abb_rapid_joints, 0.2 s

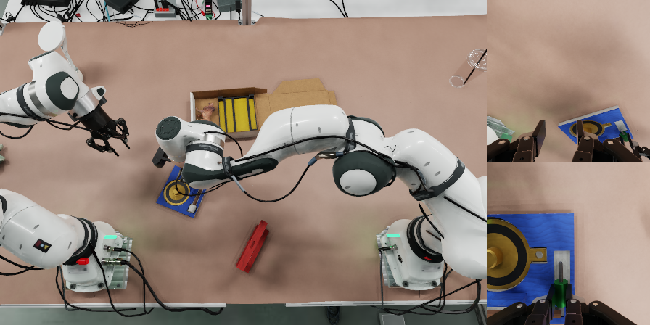R joints 54 66 31 -58 -32 115 16, 239 200 34, -1 -2 -100, 93 -37 0, 16. L joints -30 -8 26 -154 -18 124 -30, 293 442 131, -40 -31 -86, 64 -77 -1, 40. Camera -91 14 1037, 34 1 -94, 0 -100 -1
T_ROB_R: MoveAbsJ [54.1,65.7,31.2,-58.1,-31.8,114.8,15.7], vmax, fine, tool0;
T_ROB_R: g_MoveTo 15.7;
T_ROB_L: MoveAbsJ [-29.6,-8.0,25.8,-153.8,-18.2,123.5,-30.0], vmax, fine, tool0;
T_ROB_L: g_MoveTo 40.4;

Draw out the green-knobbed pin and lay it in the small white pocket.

T_ROB_R: MoveAbsJ [54.6,67.0,31.1,-56.0,-31.8,114.7,15.2], vmax, fine, tool0;
T_ROB_R: g_MoveTo 0.3;
T_ROB_L: g_MoveTo 40.0;
